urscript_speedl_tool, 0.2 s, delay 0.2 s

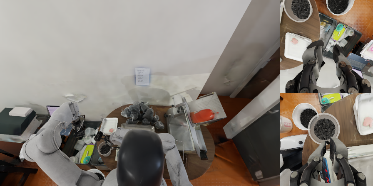R -249 1008 392, -54 83 14, 25 0 97, 7. L -434 917 428, 10 96 -25, -92 0 -38, 18. Camera 1214, 2 72 69, 100 -2 0

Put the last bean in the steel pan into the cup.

speedl(in_tool([0.011, -0.021, 0.129, 0.00, 0.00, 0.00]), a=5) # right
rq_move(255) # right
speedl(in_tool([0.000, 0.000, 0.000, 0.00, 0.00, 0.00]), a=5) # left
rq_move(214) # left
